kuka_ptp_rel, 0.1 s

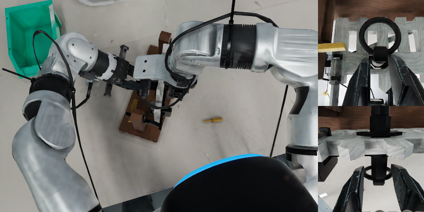R joints -110 -37 90 8 99 75 7, 278 -50 106, 6 6 -100, 90 -43 3, 31. L joints -100 33 -129 48 95 29 76, 313 19 105, -28 -64 -72, 91 -42 2, 18. Camera 91 48 675, 27 -8 -96, -30 -95 0

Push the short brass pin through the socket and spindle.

R: PTP_REL {A1 -0.44, A2 -0.20, A3 -0.22, A4 -0.08, A5 0.12, A6 0.55, A7 0.07}
R: GRIP(31.6)
L: GRIP(0.0)
